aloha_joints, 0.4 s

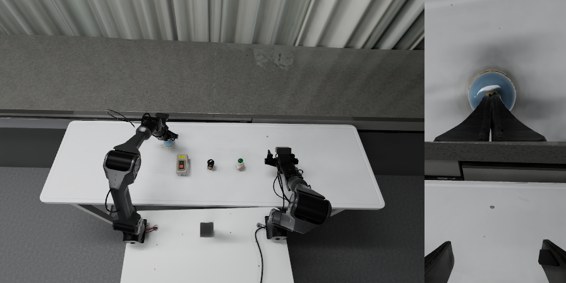R joints -17 77 -15 -30 -33 16, 307 -336 101, 88 -3 -47, -3 -100 0, 69. L joints -11 112 -77 -4 43 -1, 424 192 69, 31 -8 -95, -23 -97 1, 0. Camera -170 -17 1029, 51 -2 -86, -3 -100 0
[-0.189, 1.960, -1.345, -0.063, 0.748, -0.011, 0.00, -0.305, 1.344, -0.260, -0.517, -0.582, 0.285, 0.70]

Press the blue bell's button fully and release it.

[-0.189, 1.939, -1.370, -0.057, 0.762, -0.006, 0.00, -0.305, 1.344, -0.260, -0.517, -0.582, 0.285, 0.70]
